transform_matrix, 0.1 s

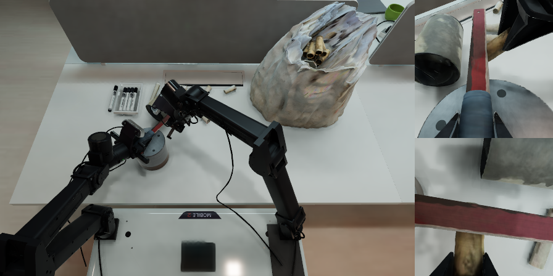R 353 79 126, 33 27 -91, 87 -47 17, 22. L 281 184 132, 73 -55 -42, -61 -79 -4, 26. Camera -158 -18 879, 51 -1 -86, 0 -100 1
right matrix: 0.376 0.867 0.327 0.353 0.842 -0.467 0.269 0.079 0.386 0.174 -0.906 0.126; gripper: 0.022
left matrix: 0.308 -0.615 0.726 0.281 -0.285 -0.788 -0.546 0.184 0.908 -0.039 -0.418 0.132; gripper: 0.026

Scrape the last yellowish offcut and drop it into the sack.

right matrix: 0.374 0.857 0.354 0.359 0.848 -0.471 0.244 0.076 0.376 0.208 -0.903 0.127; gripper: 0.000
left matrix: 0.339 -0.636 0.693 0.273 -0.287 -0.771 -0.568 0.180 0.896 -0.006 -0.444 0.123; gripper: 0.000
